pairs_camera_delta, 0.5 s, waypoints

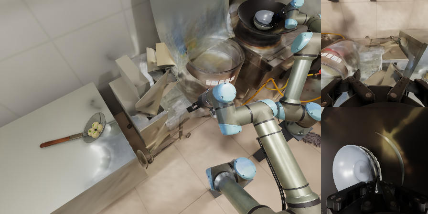R 983 -741 1537, 1 2 100, -1 100 -2, 5. L 192 -12 937, -16 14 98, -84 50 -21, 88. Camera 1122, -9 -55 -83

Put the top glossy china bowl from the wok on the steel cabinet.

R: position x=-2 y=-9 z=-23 rotation rx=-12.4 ry=+0.1 rz=+0.6 grip=-5
